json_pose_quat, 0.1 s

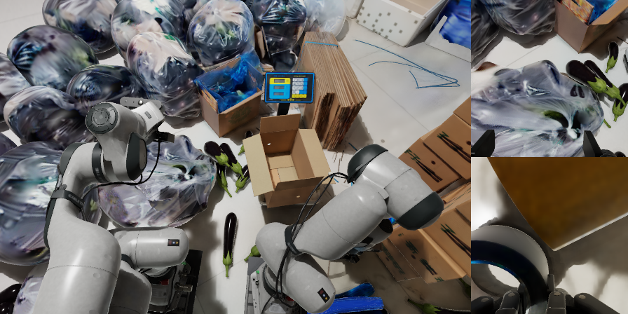R 153 -506 37, -11 13 -98, -77 -64 0, 22. L 351 259 524, 47 0 -88, -1 -100 -1, 89. Camera -135 -48 1277, 51 4 -86, 11 -99 2
{"right": {"position": [0.153, -0.506, 0.037], "rotation": [0.035, -0.903, 0.422, 0.079], "gripper": 0.022}, "left": {"position": [0.351, 0.259, 0.524], "rotation": [0.004, -0.970, 0.007, -0.243], "gripper": 0.089}}

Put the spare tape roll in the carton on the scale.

{"right": {"position": [0.153, -0.506, 0.051], "gripper": 0.000}}
